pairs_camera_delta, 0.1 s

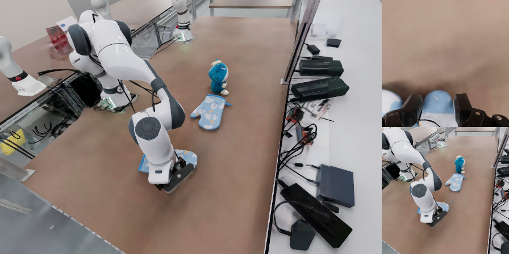R -69 233 729, 13 64 76, -72 58 -38, 44. Camera 730, -11 -65 -75

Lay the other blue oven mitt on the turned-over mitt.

position x=+6 y=-67 z=+16 rotation rx=+2.1 ry=+8.5 rz=+12.1 grip=-40
